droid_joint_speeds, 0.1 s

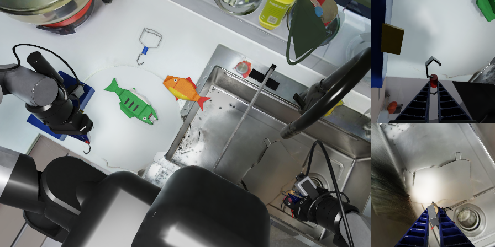R joints -37 -91 72 -110 73 -28 35, 259 -291 144, 14 47 -87, 91 -41 -8, 17. L joints -62 124 -99 -130 118 47 69, 101 348 254, -13 -32 -94, 39 -89 25, 14. Camera 116 23 1203, 17 9 -98, 47 -88 0

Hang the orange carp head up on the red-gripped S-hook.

[0.00, 0.00, 0.00, 0.00, 0.00, 0.00, 0.00, 1.00, -0.08, 0.66, 0.32, -0.32, 0.29, -0.15, -1.04, 1.00]
